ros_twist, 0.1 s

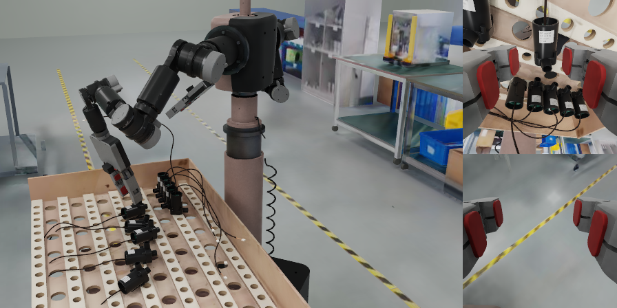R 536 -405 193, 76 1 -65, 2 -100 1, 106. L 284 374 104, -14 -32 -94, 89 -46 3, 68. Base. Camera -728 1817 896, 37 -86 -34, -92 -39 0

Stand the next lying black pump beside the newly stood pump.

right_twist: {linear: {x: 0.000, y: 0.000, z: 0.000}, angular: {x: 0.00, y: 0.00, z: 0.00}}
right_gripper: {position: 0.106}
left_twist: {linear: {x: 0.010, y: 0.006, z: -0.005}, angular: {x: 0.05, y: 0.04, z: 0.09}}
left_gripper: {position: 0.067}
cmd_vel: {linear: {x: 0.000, y: 0.000}, angular: {z: -0.01}}
